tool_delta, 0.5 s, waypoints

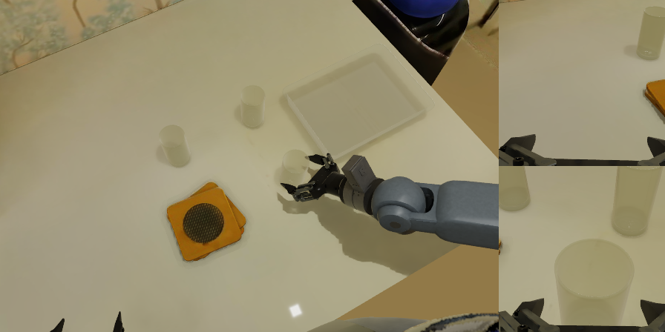R 108 907 393, -58 64 50, 66 1 75, 91. L -296 817 57, -9 59 80, 99 -1 11, 103. Camera 971, 0 91 41, 100 0 0

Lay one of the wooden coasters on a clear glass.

R500499426500500500501
